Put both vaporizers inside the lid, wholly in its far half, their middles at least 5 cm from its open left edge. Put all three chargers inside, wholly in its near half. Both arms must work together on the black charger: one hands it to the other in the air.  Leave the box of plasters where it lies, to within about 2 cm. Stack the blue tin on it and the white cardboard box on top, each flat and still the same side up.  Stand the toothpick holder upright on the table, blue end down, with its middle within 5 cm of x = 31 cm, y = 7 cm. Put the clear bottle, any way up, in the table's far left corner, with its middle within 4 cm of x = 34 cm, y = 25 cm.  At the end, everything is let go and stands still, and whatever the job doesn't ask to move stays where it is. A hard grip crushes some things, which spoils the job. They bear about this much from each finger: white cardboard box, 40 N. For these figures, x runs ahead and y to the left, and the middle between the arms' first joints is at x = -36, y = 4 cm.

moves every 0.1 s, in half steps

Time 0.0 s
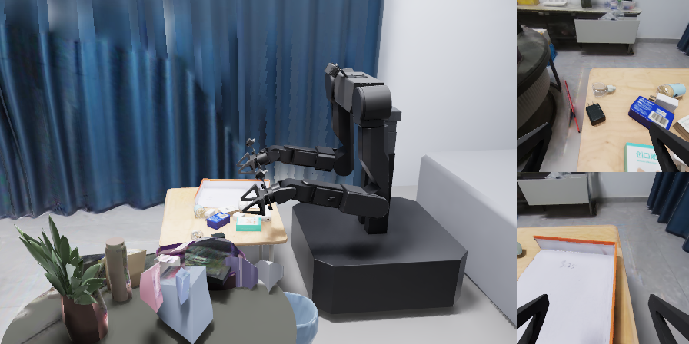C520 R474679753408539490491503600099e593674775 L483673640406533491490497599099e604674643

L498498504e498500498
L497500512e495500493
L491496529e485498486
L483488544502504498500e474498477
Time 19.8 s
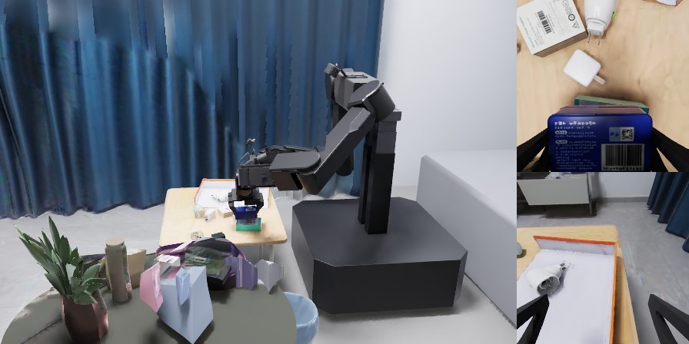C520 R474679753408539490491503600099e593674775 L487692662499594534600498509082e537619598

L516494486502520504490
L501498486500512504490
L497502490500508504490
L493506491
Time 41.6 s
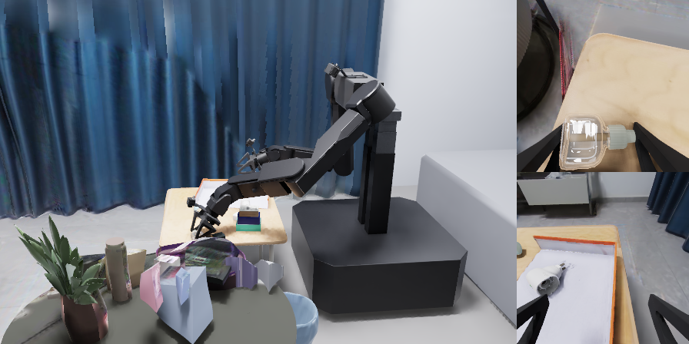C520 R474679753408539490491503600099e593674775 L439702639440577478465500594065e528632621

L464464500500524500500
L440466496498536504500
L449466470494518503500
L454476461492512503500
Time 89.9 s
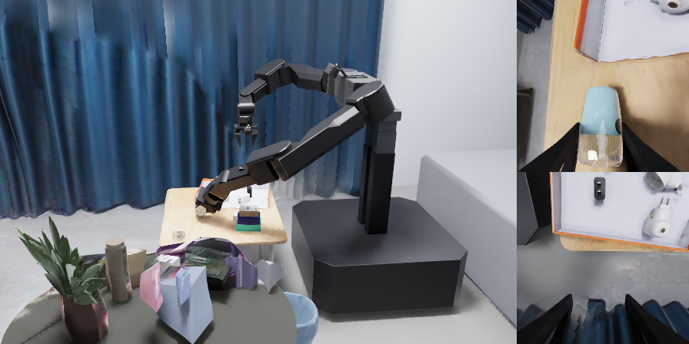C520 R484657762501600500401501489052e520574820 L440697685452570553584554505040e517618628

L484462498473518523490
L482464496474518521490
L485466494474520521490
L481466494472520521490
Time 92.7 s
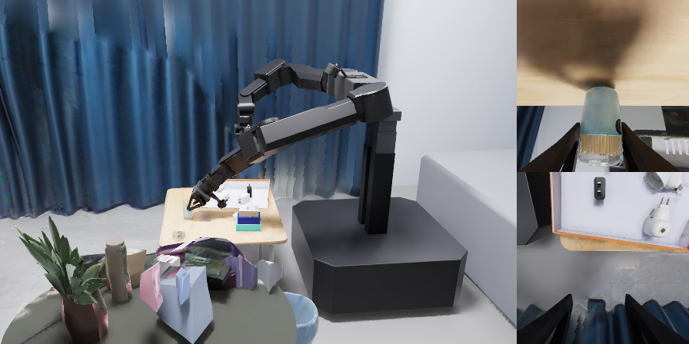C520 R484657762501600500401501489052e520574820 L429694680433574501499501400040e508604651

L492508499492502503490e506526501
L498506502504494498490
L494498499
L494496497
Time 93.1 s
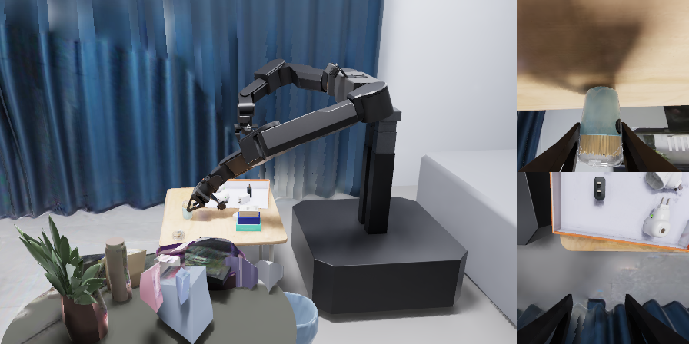C520 R484657762501600500401501489052e520574820 L429695681433575501499500400040e508607651

L494496499
L496496502
L496496502
L496496502
L498496502
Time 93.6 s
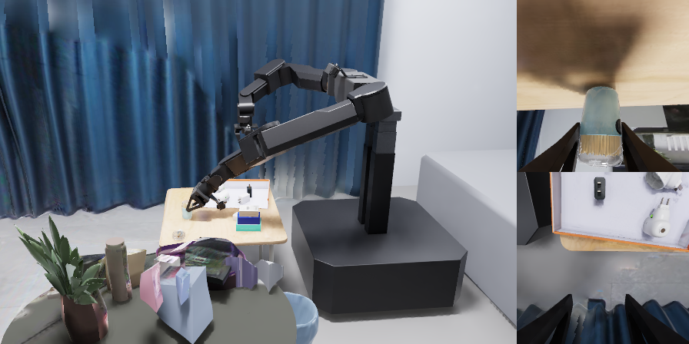C520 R484657762501600500401501489052e520574820 L428695681433574500500500400040e508607652

hold
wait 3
L498498502500502500535
L498498502500502500535
L498498498500500502532
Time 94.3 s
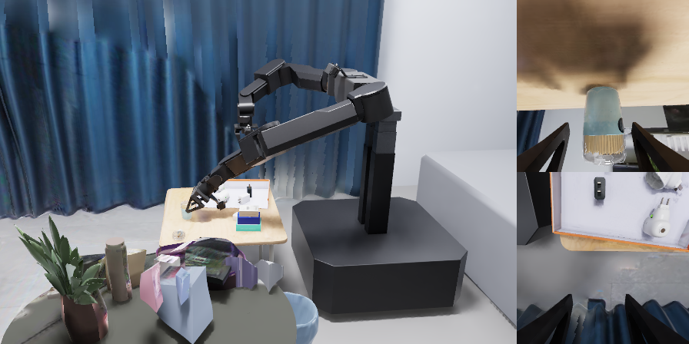C520 R484657762501600500401501489052e520574820 L428695681433575500499500400067e508607652

L498498498500500502512
hold
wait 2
L514476499500500498500
L528452497
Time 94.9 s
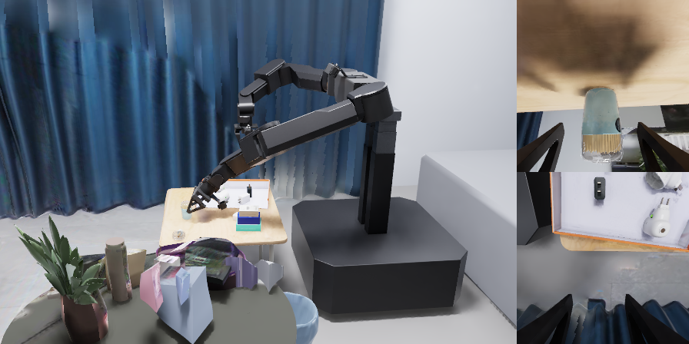C520 R484657762501600500401501489052e520574820 L431694681434575498500498400073e508605651

L542446504496508485500
L544448499491510475500
L548464503489514471500e496452477
L554484500487514466500e498466480
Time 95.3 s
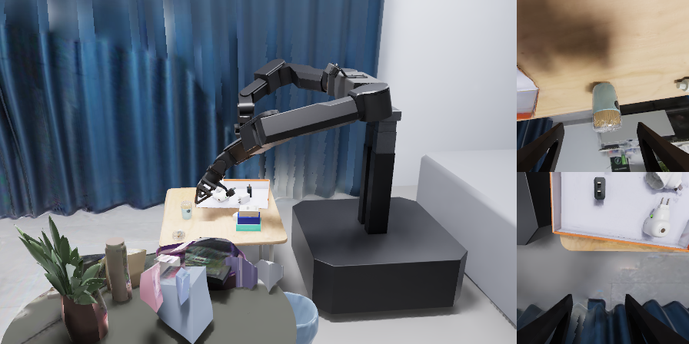C520 R484657762501600500401501489052e520574820 L440687682450586497492492401073e507595646

L553496492489510467500
L543486494489514469500
L535480492489514471500
L535484494489514471500e498482496
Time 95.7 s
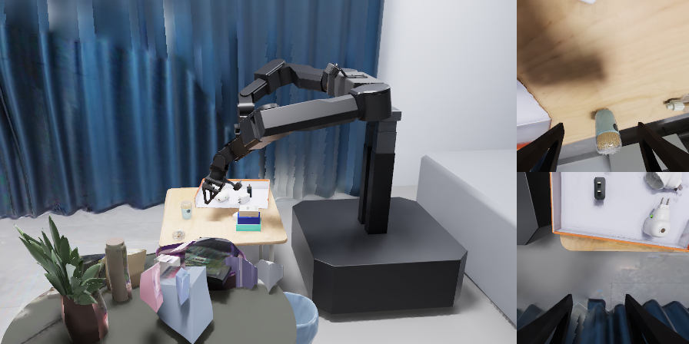C520 R484657762501600500401501489052e520574820 L450686679472596492481486403073e506590645

L541490496489514467500e501494492
L546496505496512465500
L540496500495512467500
L537494492493512467500
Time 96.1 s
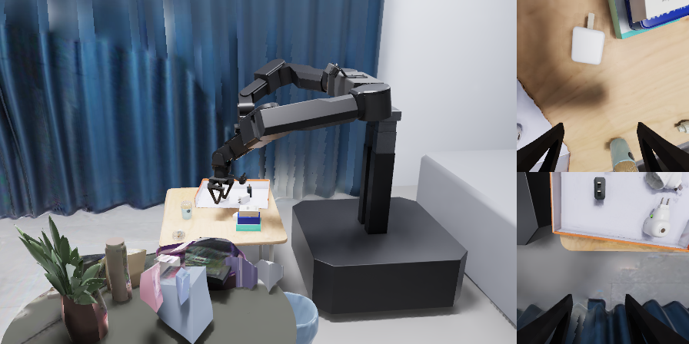C520 R484657762501600500401501489052e520574820 L462687680499599490467490406073e506589645

L531490491493512471500e501508494
L529488495495512471500e503514490
L540502504503508468500
L545524493499506472500
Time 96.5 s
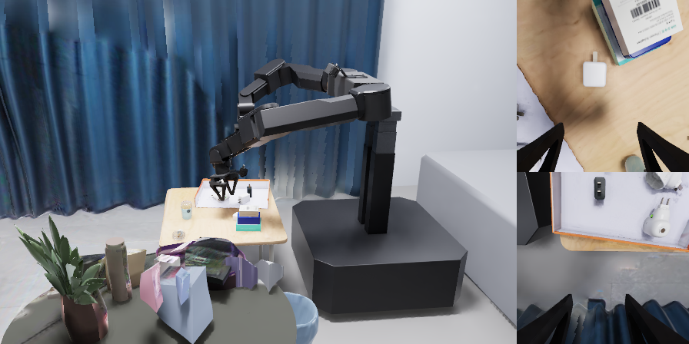C520 R484657762501600500401501489052e520574820 L469684681519597485456495410073e506590645

L541526490498504478500
L525528489498502486500
L515528492499500492500
L511530491499498494500e505534494
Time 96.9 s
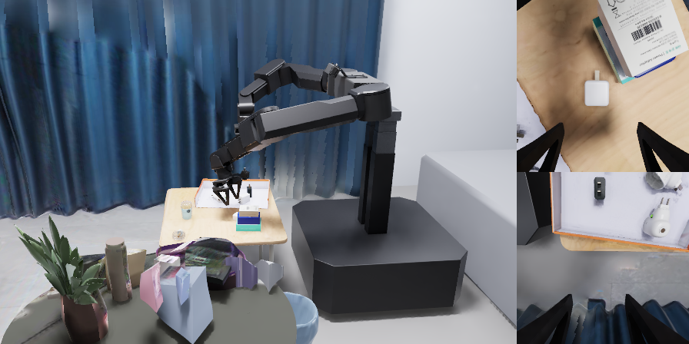C520 R484657762501600500401501489052e520574820 L473687678526595483454497411073e507593646

L512526497e505532494
L514526503503498494500
L510520497
L507520495500498496500
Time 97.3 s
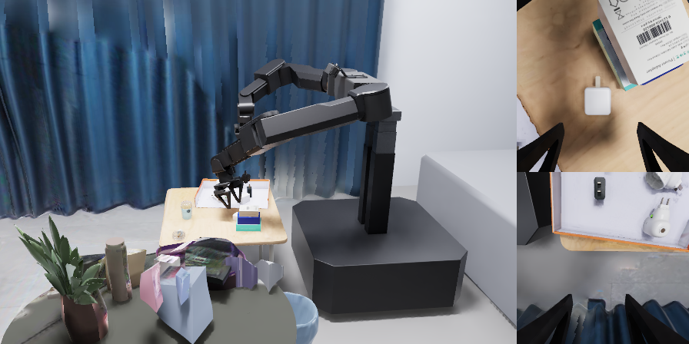C520 R484657762501600500401501489052e520574820 L474690678528594483453498412073e507596645

L508520497
L508516497
L506510499
L504508500
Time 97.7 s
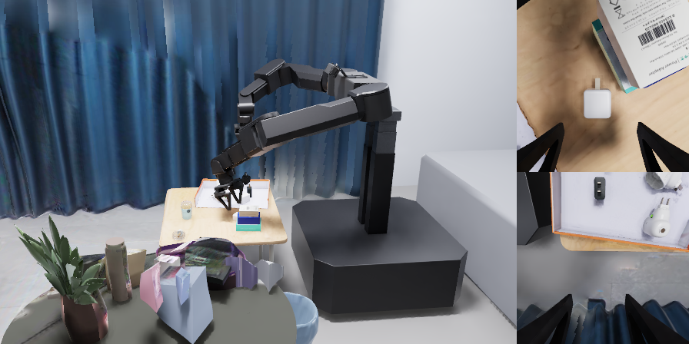C520 R484657762501600500401501489052e520574820 L475692678529594483453499412073e507597645

L504508500
L504508500
L506508501
L504506500
hold
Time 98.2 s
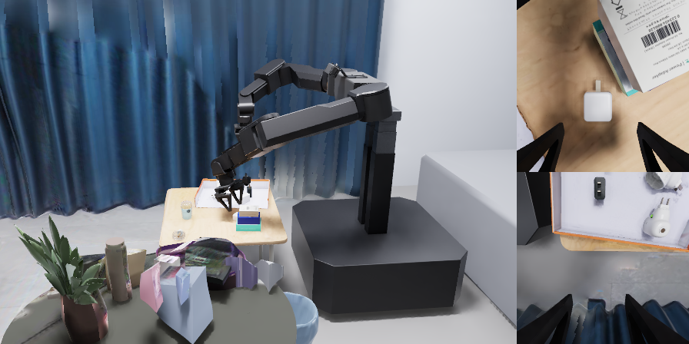C520 R484657762501600500401501489052e520574820 L475693678530594483454499411073e507598645

hold
hold
L506516503500502500486
L512530501500502498486
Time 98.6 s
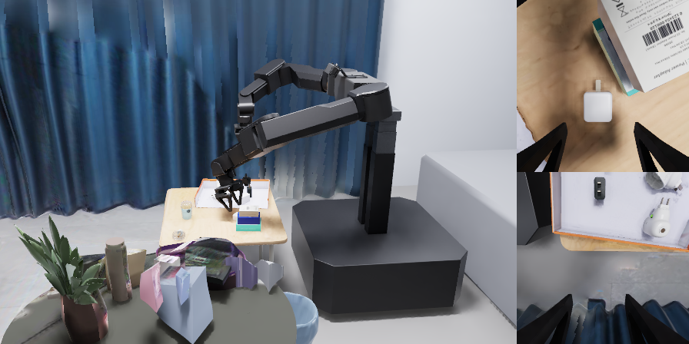C520 R484657762501600500401501489052e520574820 L476694678530594484453500412063e507599646

L514528501500502498492
L508524497
L501518494
L501518494
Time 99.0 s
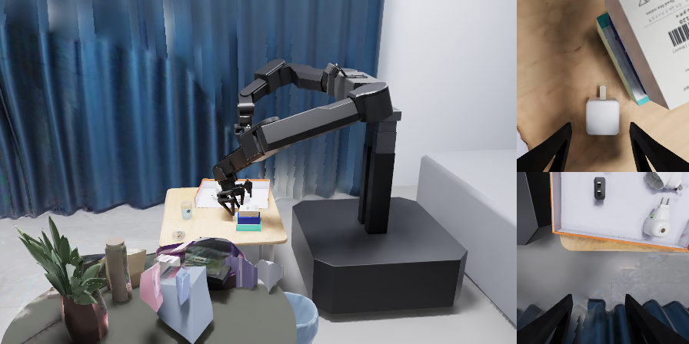C520 R484657762501600500401501489052e520574820 L477698678531594484453501412058e508602646

L505520494
L504518496e504522496
L502516496e505522494
L506516503
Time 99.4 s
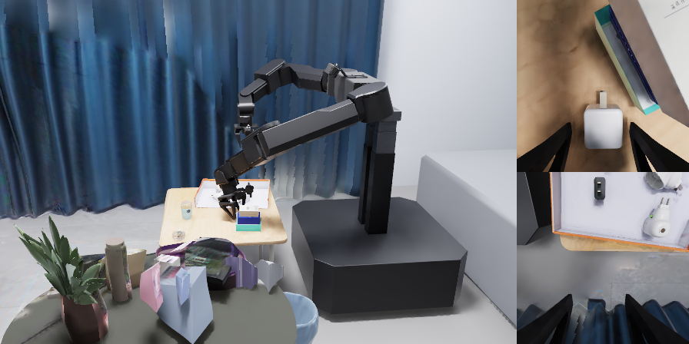C520 R484657762501600500401501489052e520574820 L479702678530594483452500412058e509606646

L501510494
L495504493
L494500495
L496500498
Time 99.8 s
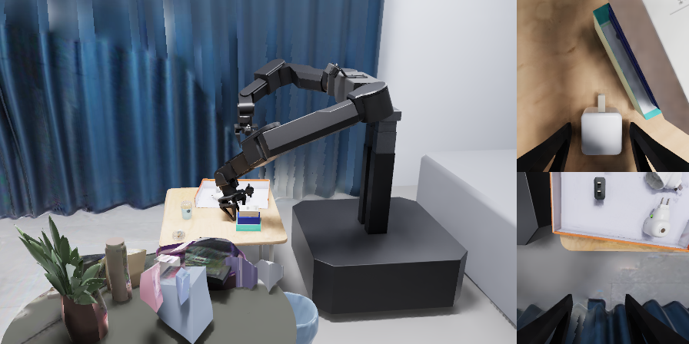C520 R484657762501600500401501489052e520574820 L479703677531594483453500412058e509607646

hold
hold
hold
hold
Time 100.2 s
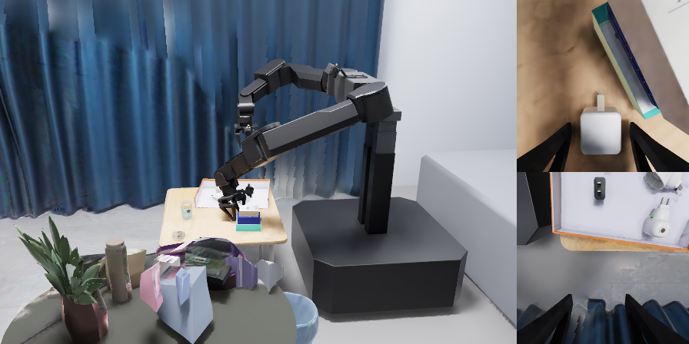C520 R484657762501600500401501489052e520574820 L478703677530594483453500412058e509607646

L500500500500500500460
L500500498500500500460
L500500500500500500460
L500500498500500500467
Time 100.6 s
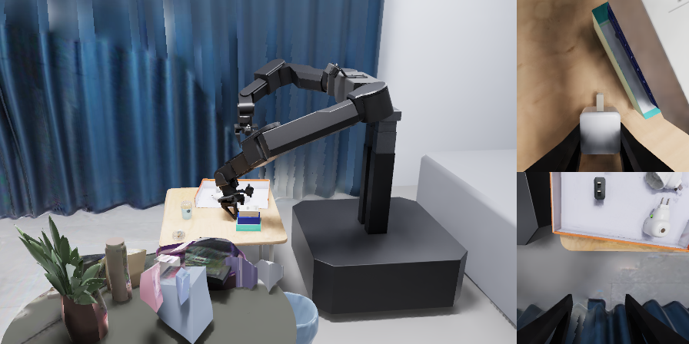C520 R484657762501600500401501489052e520574820 L478703677530594483452500412034e509607646

L500500498500500500467
L500500500500500500467
L502480502500494502490
L503460506500486504490
L513454528504480504490
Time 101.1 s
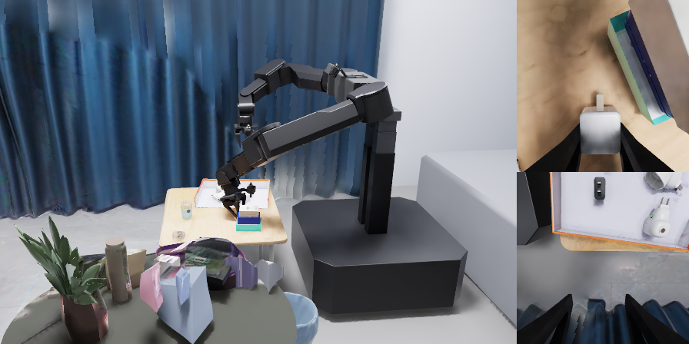C520 R484657762501600500401501489052e520574820 L481702679531594485460498408034e509606645

L507454531503472508490
L506464535503468510490
L512474536503466508490
L517482534503466506490
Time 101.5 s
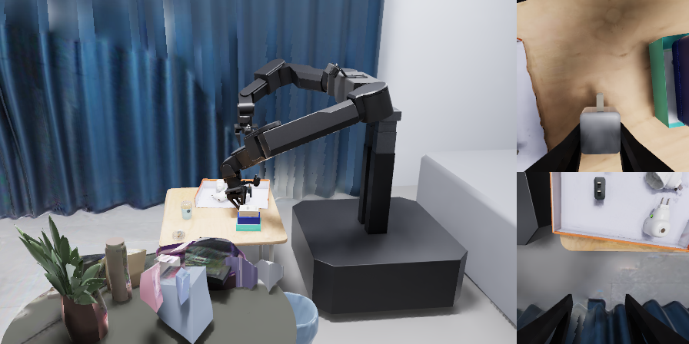C520 R484657762501600500401501489052e520574820 L482697686527596492486496401034e509605644

L518488534504466504490
L524496535506466501490e504512496
L528502535506468501490e504518496
L521498532502468502490
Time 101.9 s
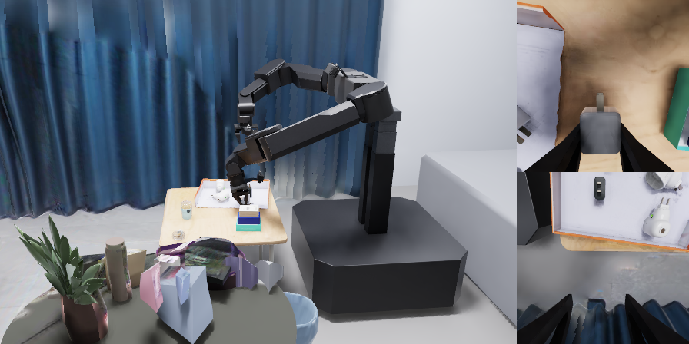C520 R484657762501600500401501489052e520574820 L484696691524597501513497401034e510608642

L524496539506466499490
L524496543506466499490
L525496545508466499490
L523494549508466499490
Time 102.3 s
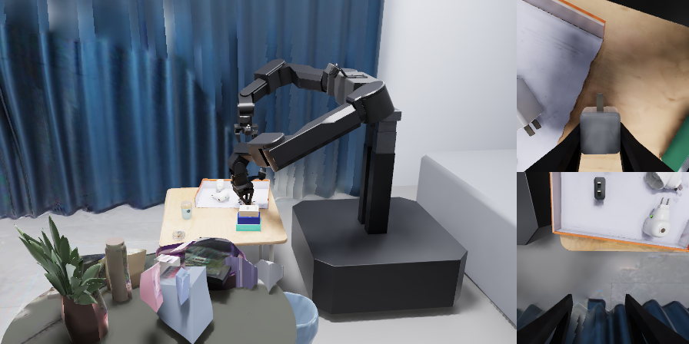C520 R484657762501600500401501489052e520574820 L487696695522597508541498409034e513617641

L527494551508466497490
L527494553511468495490
L526494555513466495490e531564509
L523494553511464495490
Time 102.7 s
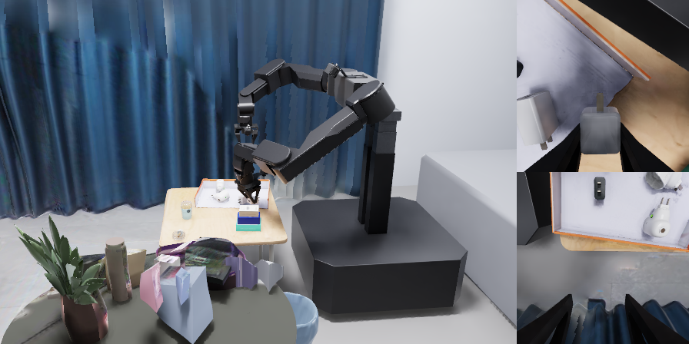C520 R484657762501600500401501489052e520574820 L493696705521596518563501422034e519630641

L509494543506464497490
L501504526502464496490
L510516523503466492490
L518520524505476492490
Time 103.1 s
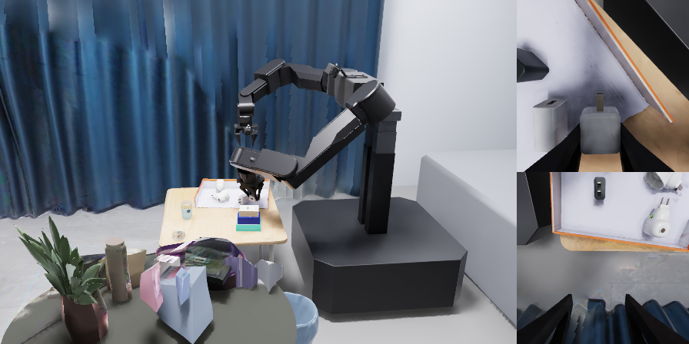C520 R484657762501600500401501489052e520574820 L495697710518595525579501439034e524638642

L512516523505486494490e506506501
L501510510502492498490e485478490
L493514487494498503490
L484508482496494502490
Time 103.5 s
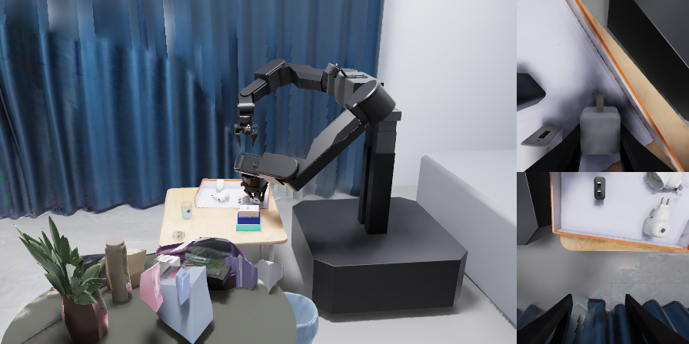C520 R484657762501600500401501489052e520574820 L498701715520594529582500443034e525640644

L483506486e481472486
L487508491498494502490e479468488
L486506482496498504490
L484502480
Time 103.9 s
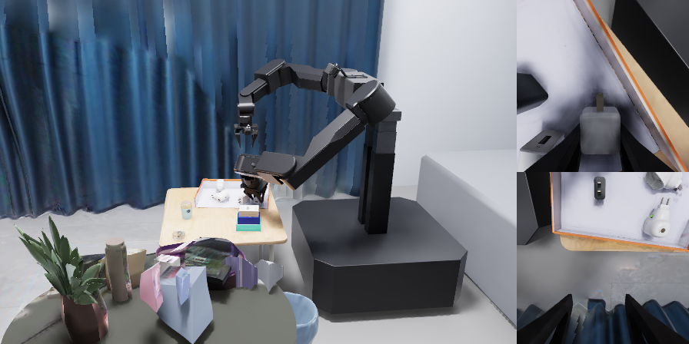C520 R484657762501600500401501489052e520574820 L498702717520593532584500446034e524637643

L486502480494500503490
L488502481494500503490
L488500481494498503490
L488500481494498503490
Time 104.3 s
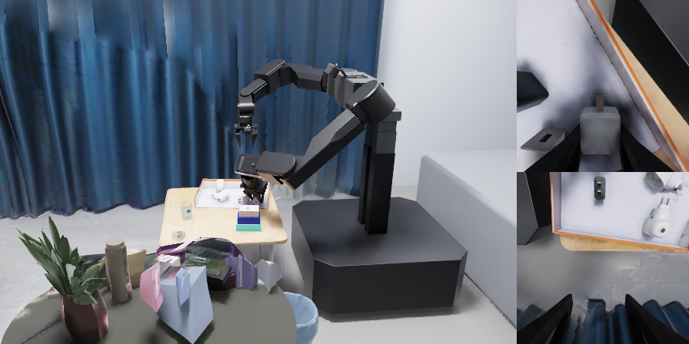C520 R484657762501600500401501489052e520574820 L498703717519593531584500446034e523637643

L490500483
L490500483
L492502485
L495500491
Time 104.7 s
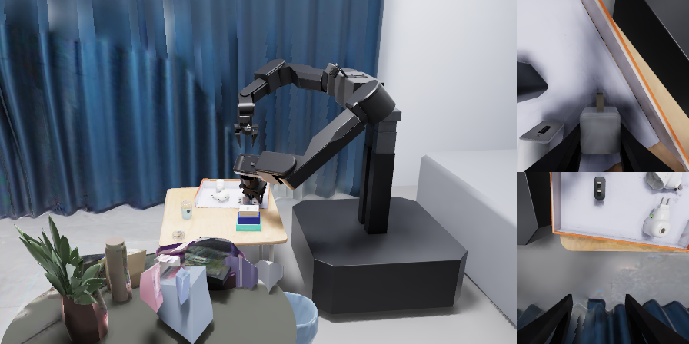C520 R484657762501600500401501489052e520574820 L497703715518594530585500447034e523637642

L498500496
hold
hold
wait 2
L500500500500500500518
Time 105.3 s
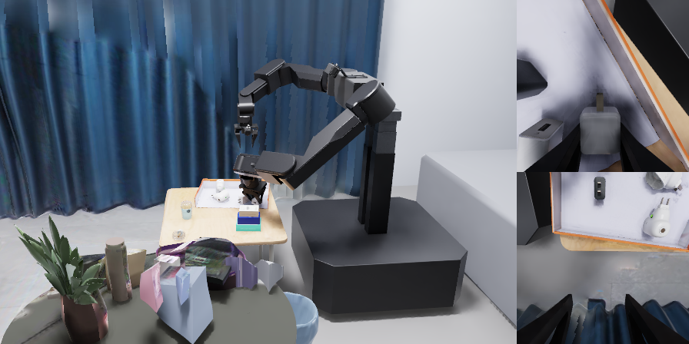C520 R484657762501600500401501489052e520574820 L496703714518594529585500447034e523637642

L500500500500502500518
L500500500500502500517
L499496508
L499494512
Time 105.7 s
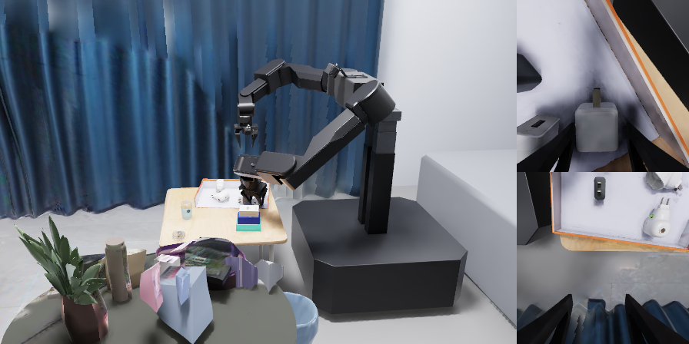C520 R484657762501600500401501489052e520574820 L496704713518594528585500447050e523636642

L499494510
L499494508
L494458499
L491422493
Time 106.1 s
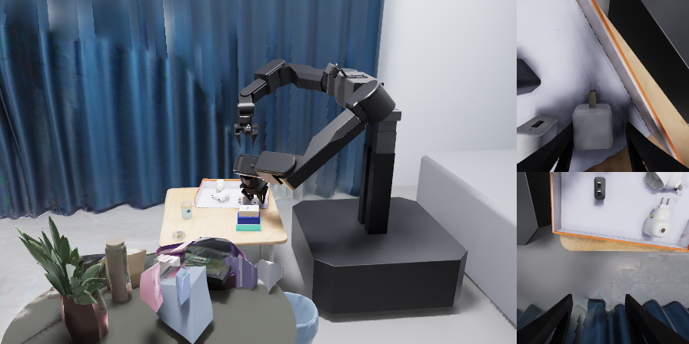C520 R484657762501600500401501489052e520574820 L497700713520594527585497447050e522635641

L483396494504500504500
L481390486501500506500e461412454
L490438485499504508500e469432469
L499482486495508506500
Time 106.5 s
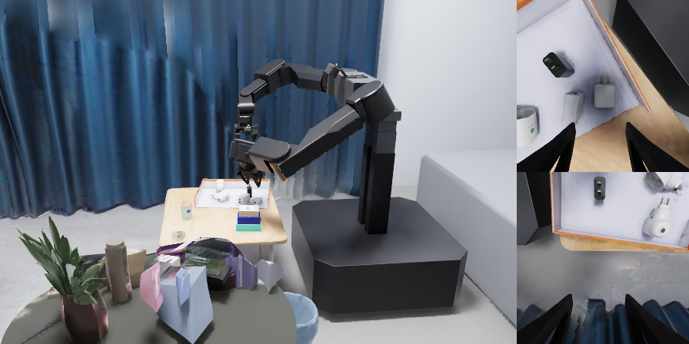C520 R484657762501600500401501489052e520574820 L493682711516594529585501447050e517623635

L514508501
L518510504
L516508504
L516508504
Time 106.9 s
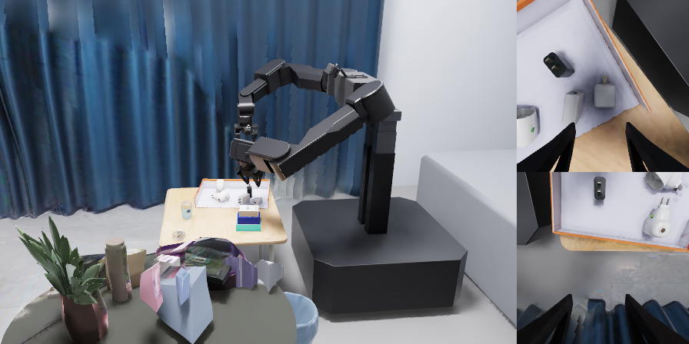C520 R484657762501600500401501489052e520574820 L493682711517594529585501447050e517623635

L514508503
L512506501
L506504501
hold
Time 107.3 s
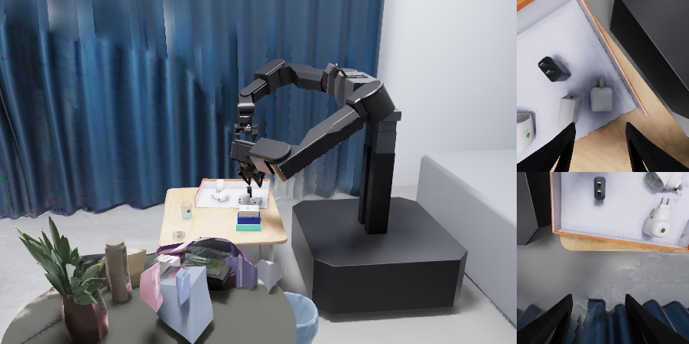C520 R484657762501600500401501489052e520574820 L494683712518594529585500447050e517624635

hold
hold
hold
hold
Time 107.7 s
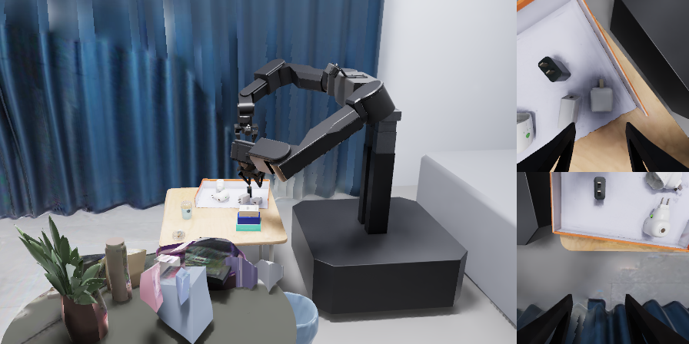C520 R484657762501600500401501489052e520574820 L495683712518594529585500447050e517624635

hold
hold
hold
hold
